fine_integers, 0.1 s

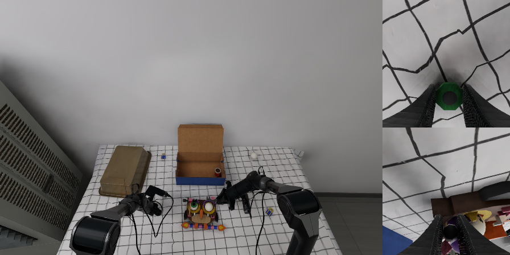R 280 -91 45, -10 63 -77, -98 5 18, 14. L 245 244 21, 20 -8 -98, -37 -93 0, 26. Camera -67 48 936, 69 1 -73, 1 -100 0
27965,-9086,4454,-17659,19853,8085,1354,24513,24414,2130,30249,-5817,3382,2597

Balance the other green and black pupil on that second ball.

27973,-9063,4458,-17688,19834,8083,822,26428,21378,5843,29694,-7409,3954,2136
